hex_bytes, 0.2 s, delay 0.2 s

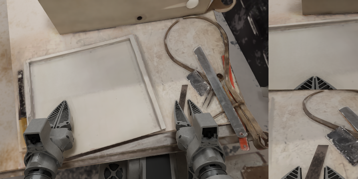R 139 612 157, -6 61 79, 100 0 8, 32. L -246 604 157, -6 55 83, 100 1 7, 0. Camera 630, -3 94 33, 100 3 0

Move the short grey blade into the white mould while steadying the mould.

80B8027F7807807801CEE801805805800800800FFF
